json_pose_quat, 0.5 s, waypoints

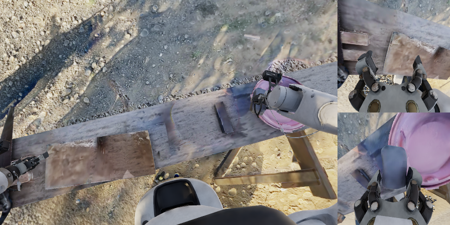R 416 -489 91, 30 -17 -94, -47 -88 0, 69. L 385 530 118, 41 -10 -91, 18 -96 19, 102. Camera 228 -2 904, 28 -7 -96, -24 -97 0
{"right": {"position": [0.416, -0.489, 0.091], "rotation": [0.045, 0.955, -0.241, 0.170], "gripper": 0.069}, "left": {"position": [0.385, 0.530, 0.118], "rotation": [0.075, 0.970, 0.110, 0.202], "gripper": 0.102}}

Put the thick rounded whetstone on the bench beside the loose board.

{"right": {"position": [0.400, -0.283, 0.085], "rotation": [0.020, 0.977, -0.131, 0.168], "gripper": 0.028}, "left": {"rotation": [0.075, 0.970, 0.109, 0.202]}}
